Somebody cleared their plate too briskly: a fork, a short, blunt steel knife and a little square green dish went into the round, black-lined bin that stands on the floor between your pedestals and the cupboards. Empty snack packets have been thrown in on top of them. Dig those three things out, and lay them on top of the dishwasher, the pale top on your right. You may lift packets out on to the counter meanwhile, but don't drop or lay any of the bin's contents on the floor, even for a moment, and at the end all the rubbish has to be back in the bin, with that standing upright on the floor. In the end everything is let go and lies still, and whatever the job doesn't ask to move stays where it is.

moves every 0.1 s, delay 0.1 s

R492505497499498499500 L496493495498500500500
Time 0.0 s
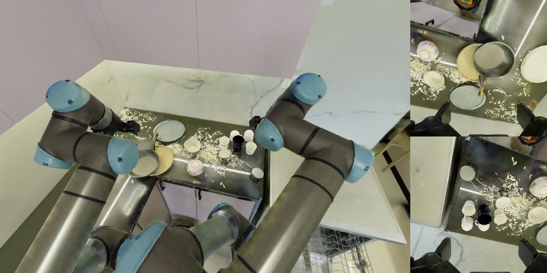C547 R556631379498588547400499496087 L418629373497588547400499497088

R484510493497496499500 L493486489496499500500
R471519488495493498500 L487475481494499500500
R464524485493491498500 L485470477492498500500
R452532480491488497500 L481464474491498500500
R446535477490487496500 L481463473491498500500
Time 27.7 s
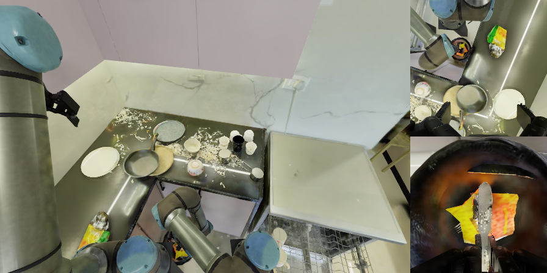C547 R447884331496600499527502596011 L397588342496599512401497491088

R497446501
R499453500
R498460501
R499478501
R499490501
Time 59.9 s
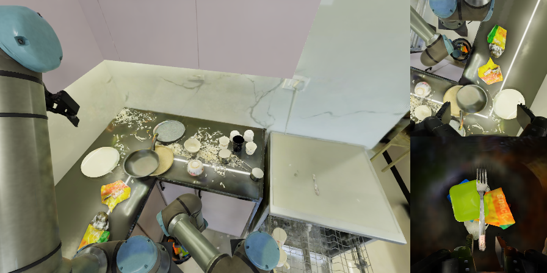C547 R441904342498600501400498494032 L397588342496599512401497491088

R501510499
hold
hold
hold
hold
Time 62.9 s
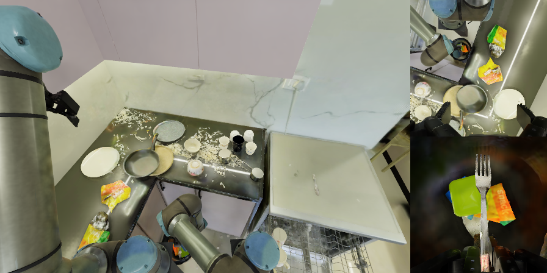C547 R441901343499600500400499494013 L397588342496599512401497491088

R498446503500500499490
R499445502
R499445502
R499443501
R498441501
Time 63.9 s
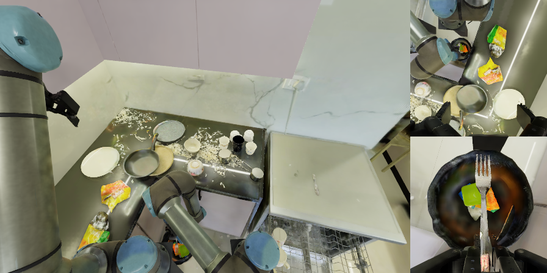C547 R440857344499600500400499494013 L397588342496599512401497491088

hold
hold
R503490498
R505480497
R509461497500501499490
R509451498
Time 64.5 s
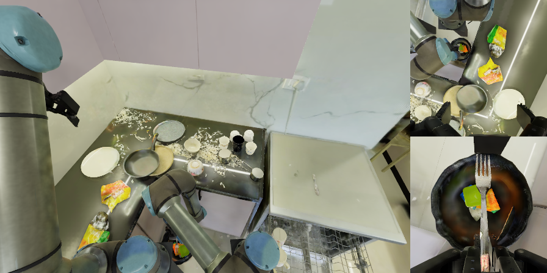C547 R441853343500600500400500494013 L397588342496599512401497491088

R511436497500502500490
R511429497
R510421498500502501490
R508421499500502500490
R506420499
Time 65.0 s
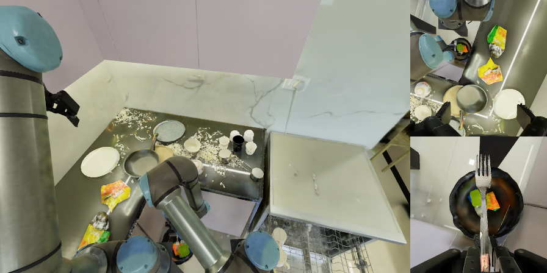C547 R446823342500600500400500497013 L397588342496599512401497491088

R505421499500502500490
R503420500500502500490
R502420501500503500490
R500419501
R500420501500502501490
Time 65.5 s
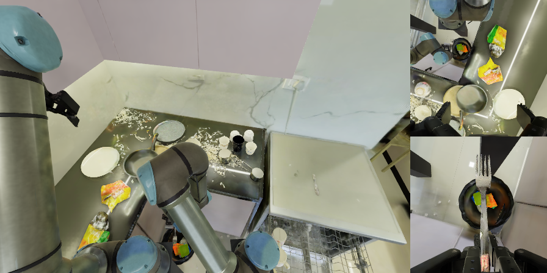C547 R448787341501600499400501500013 L397588342496599512401497491088

R500420501500502501490
R500421500
R500420500501502500490
R500420500501502500490
R500420500500502500490
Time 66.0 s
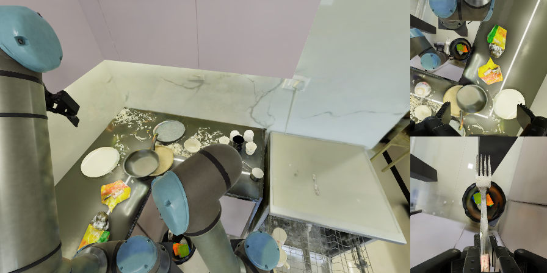C547 R448751341500600500400500503013 L397588342496599512401497490088

R499419501500502500490
R502420502
R506420504501503500490
R518424508
R527428512500503500490
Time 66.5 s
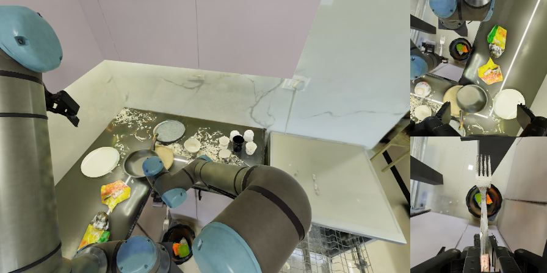C547 R450716342501600500400501506013 L397588342496599512401497491088

R544441519500502501490
R554451523500503501490
R566470527
R570481528500503500490
R573493529
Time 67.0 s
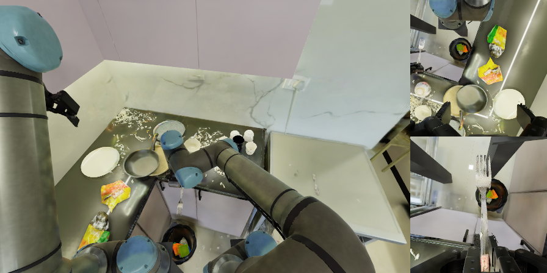C547 R472693351500600500400500510014 L397588342496599512401497491088

R573496529500502500490
R574500529500502500490
R574500529
R574501527500502500490
R574500525500502500490
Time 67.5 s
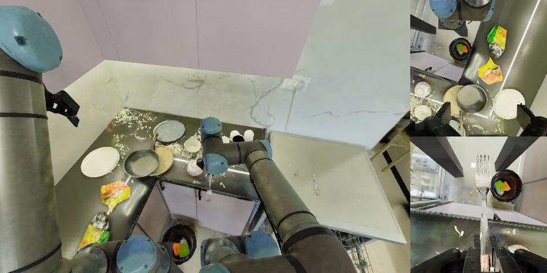C547 R505692365500600500401500513014 L397588342496599512401497491088

R575501522
R577501521500502500490
R577502519
R578502517500502500490
R578502513500502500490
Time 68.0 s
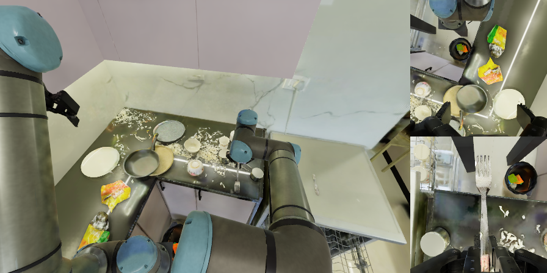C547 R539693375500600499401500516014 L397588342496599512401497491088

R579502511500503500490
R579503507
R580504505501502499490
R580504503
R579504503500502500490
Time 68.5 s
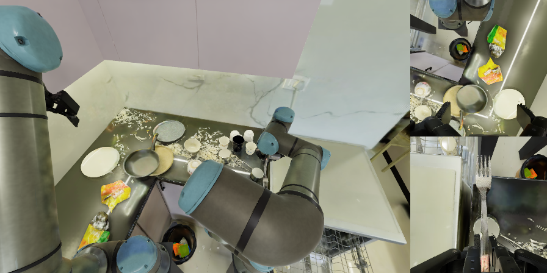C547 R575694379500600500402500519014 L397588342496599512401497491088

R579505503500502500490
R579506503
R579511502500502500490
R578514503500503500490
R574525502495503502490
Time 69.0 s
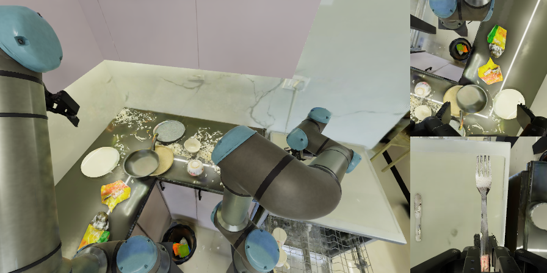C547 R610697381500600500402500522014 L397588342496599512401497491088

R571532502491502503490
R558547501486501505490
R548555501485502505490
R529558500489501504490
R520553501494501502490
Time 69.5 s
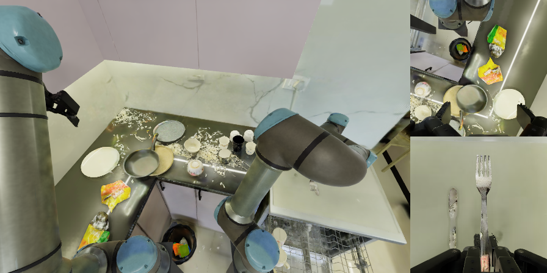C547 R638716382494598483403499525013 L397588342496599512401497491088

R507542500
R504535499
R500524499
R500521499
R500511500
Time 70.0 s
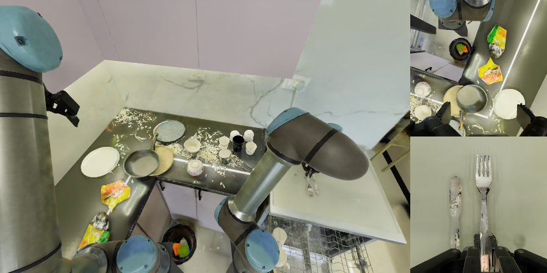C547 R641732382493598480403499525013 L397588342496599512401497491088

R500506500
hold
hold
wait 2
R500499500500500500514
R500499500500500500506
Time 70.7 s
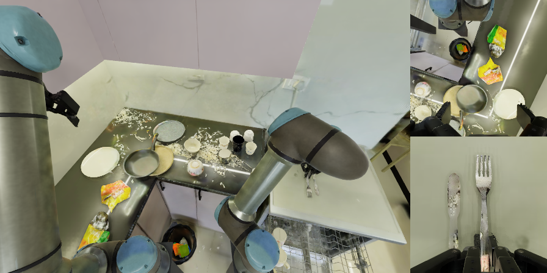C547 R641735382493598480403498526013 L397588342496599512401497491088

R500499500500500500513
R500498500500500500505
R500485502500500500505
R500471505
R494457506503499499515
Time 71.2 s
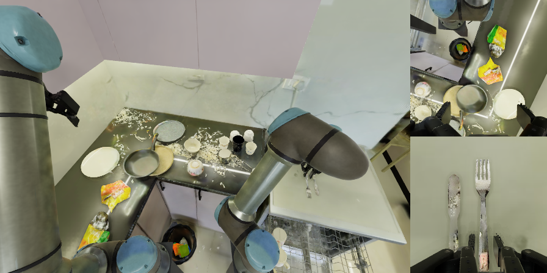C547 R641732382493598480403498526026 L397588342496599512401497491088

R487454505506499498515
R477453502509498497535
R473455501509498497522
R461458499510497497540
R454461499511498496527
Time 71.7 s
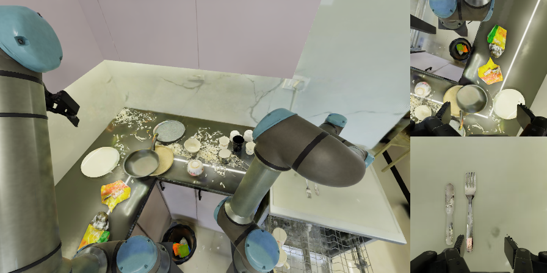C547 R633712383497599490403499523059 L397588342496599512401497491088

R435469497508497497526
R423473497505496498515
R411481496502495500505
R408487495501496500500
R407493495500497500500
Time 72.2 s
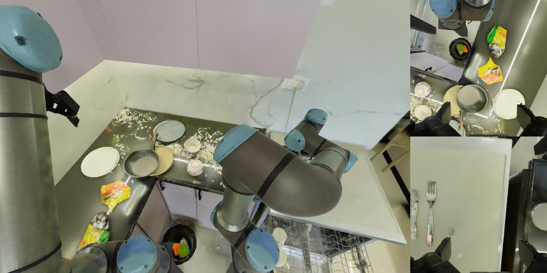C547 R602699382500600500402500518088 L397588342496599512401497491088

R406494495500497500500
R407495494500496500500
R406496493500496500500
R407496489500496500500
R408497485500496500500
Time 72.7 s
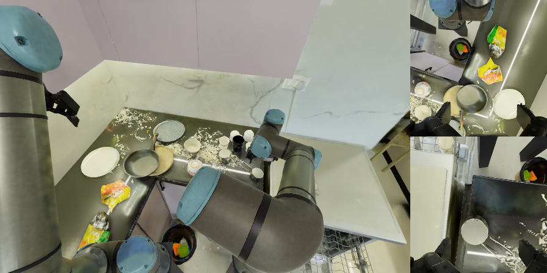C547 R560696379500600500401500513088 L397588342496599512401497491088

R409497479500496500500
R410498476500496500500
R411499471500497500500
R412500468500497500500
R414501463500497500500
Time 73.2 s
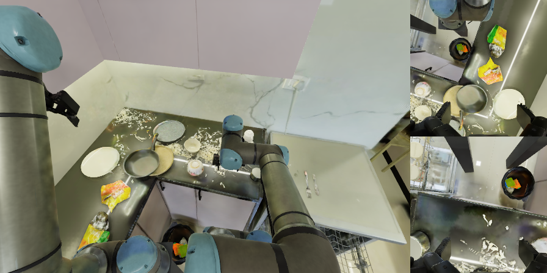C547 R519695369501600500400501507088 L397588342496599512401497491088

R415500460500496500500
R416501458499496500500
R416500459499496500500
R417507460499496500500
R417512460500496501500
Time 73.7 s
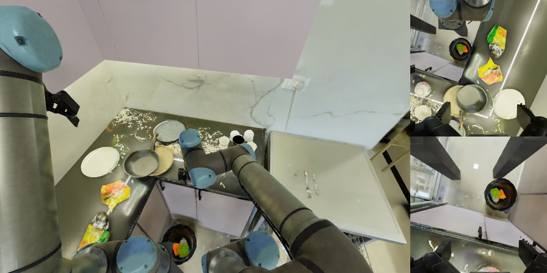C547 R481695351501600500400501501088 L397588342496599512401497491088

R425533463500495501500
R431547467500495500500
R452571476500495500500
R466581482500496500500
R486591491500496500500
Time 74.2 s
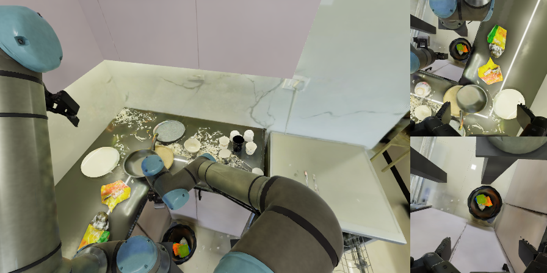C547 R451714336500600500400500494088 L397588342496599512401497491088

R493593495499496500500
R501595498499496499500
R501595498500496500500
R501594498500497500500
R501594498500496500500
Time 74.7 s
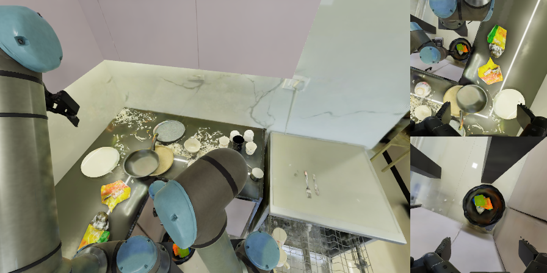C547 R448756335500600500401500488088 L397588342496599512401497491088

R501594498499496499500
R501593499500496500500
R501594498500497500500
R500594498500496500500
R498594499499496499500
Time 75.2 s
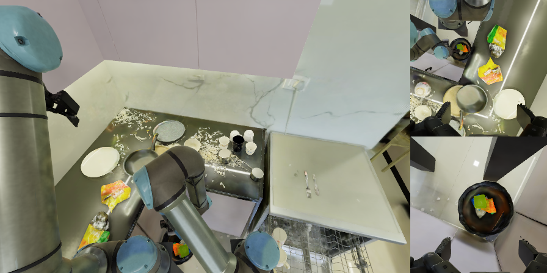C547 R448798335500600500401500483088 L397588342496599512401497491088

R497593499498496500500
R496593498497497500500
R495593498495496500500
R494593498494496499500
R493593498493496499500
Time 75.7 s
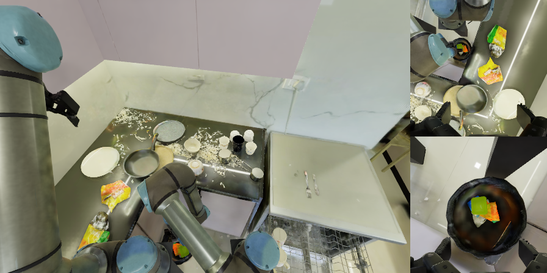C547 R446841335500600496403500477088 L397588342496599512401497491088

R493593497494497499500
R494593497494497499500
R499593495491498496500
R502593494489498493500
R506588493488499490500
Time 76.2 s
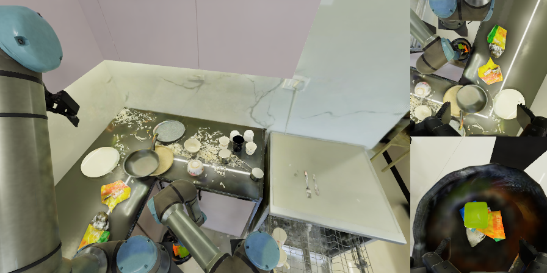C547 R443883334504599485404500473088 L397588342496599512401497491088

R507583493489499490500
R508569493490500491500
R507557494492500493500
R505531496496500496500
R502513498
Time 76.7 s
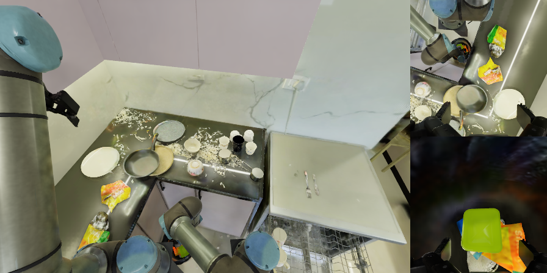C547 R445915332517594471405509471088 L397588342496599512401497491088

R502500498
hold
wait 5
R501508497
R503516495
R505524491
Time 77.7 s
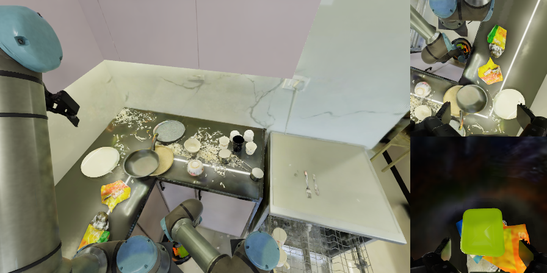C547 R446918331518594471405509471088 L397588342496599512401497491088

R507527489
R506524490
R505520492
R504514493
R504512494
